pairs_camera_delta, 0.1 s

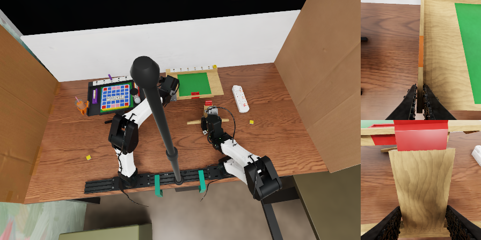R 159 -21 1020, -5 -55 84, 100 -8 1, 50. L -75 -147 1031, -4 -20 98, 100 -8 2, 6. Camera 1011, -2 -48 -88

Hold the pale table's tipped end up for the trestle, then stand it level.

R: position x=-14 y=-4 z=+11 rotation rx=+1.7 ry=-0.5 rz=-0.7 grip=-12 | L: position x=-2 y=-20 z=-5 rotation rx=-4.0 ry=+0.4 rz=-0.1 grip=-6
